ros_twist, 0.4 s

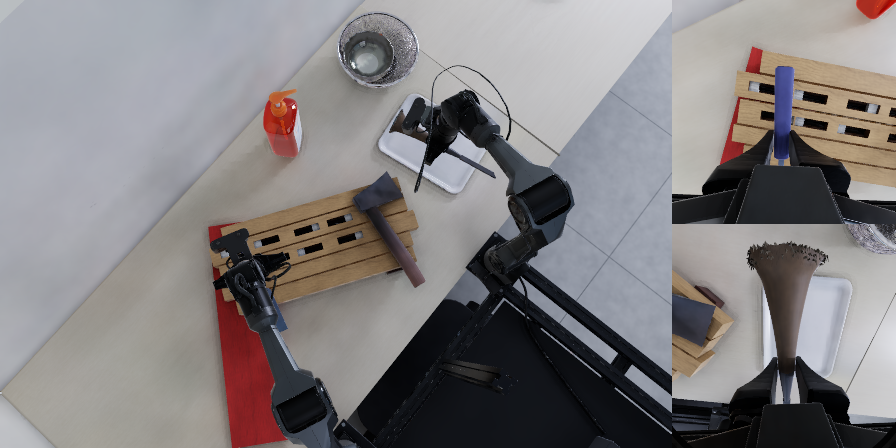R 301 -406 133, 4 -1 -100, 20 -98 2, 25. L 435 112 143, 21 -9 -97, -42 -91 -1, 20. Camera 201 88 1340, 13 -15 -98, -76 -65 0

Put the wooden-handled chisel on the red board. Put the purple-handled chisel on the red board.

right_twist: {linear: {x: -0.004, y: 0.130, z: 0.049}, angular: {x: -0.01, y: -0.02, z: 0.17}}
right_gripper: {position: 0.000}
left_twist: {linear: {x: 0.021, y: 0.113, z: -0.017}, angular: {x: 0.05, y: 0.03, z: -0.03}}
left_gripper: {position: 0.000}
